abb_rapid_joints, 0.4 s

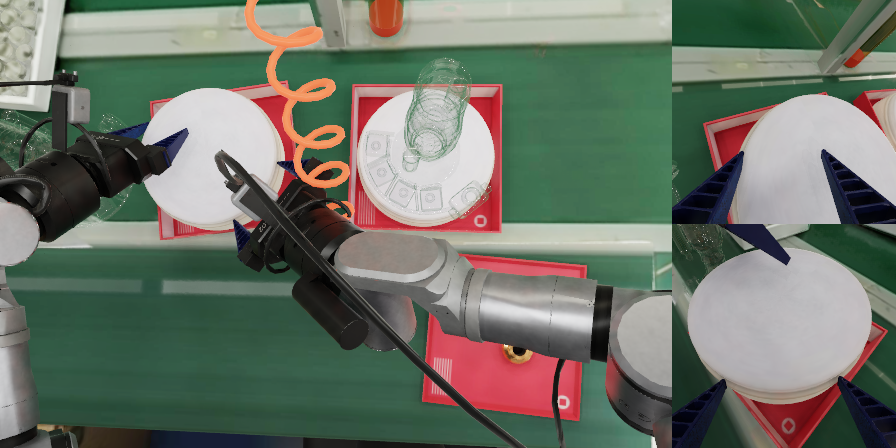R joints -75 -18 88 -79 -18 30 -26, 435 195 118, 48 66 -58, 81 -59 0, 103. L joints -22 40 9 -77 68 60 110, 524 332 146, 67 -39 -64, -23 -92 32, 73. Camera 306 7 852, 12 10 -99, 2 -99 -10
T_ROB_R: MoveAbsJ [-75.2,-17.7,88.0,-78.6,-18.3,30.4,-25.8], vmax, fine, tool0;
T_ROB_R: g_MoveTo 103.4;
T_ROB_L: MoveAbsJ [-22.4,39.8,9.0,-77.5,68.5,59.7,110.3], vmax, fine, tool0;
T_ROB_L: g_MoveTo 72.7;

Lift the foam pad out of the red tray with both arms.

T_ROB_R: MoveAbsJ [-75.6,-22.3,92.2,-88.9,-17.6,25.3,-29.7], vmax, fine, tool0;
T_ROB_L: MoveAbsJ [4.3,35.1,15.9,-109.6,56.8,56.9,89.6], vmax, fine, tool0;
T_ROB_L: g_MoveTo 71.3;
